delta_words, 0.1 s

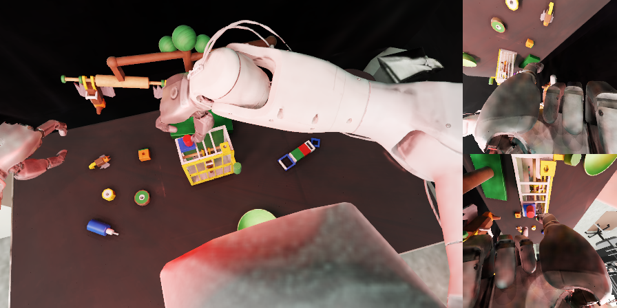R -101 565 273, 0 100 0, 90 0 -44, 36, tips -46 -75 199, -42 -118 199, -23 -78 100, -3 -80 92, 15 -86 82. L -388 599 261, 18 90 40, -4 -40 91, 31, tips -44 81 195, -42 120 196, -19 78 98, 0 79 93, 19 85 82. Camera 806, 0 93 36, 100 0 0

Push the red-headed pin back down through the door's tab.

R near 1 tipaway 0 close 1 L open 3t500500500i500500500
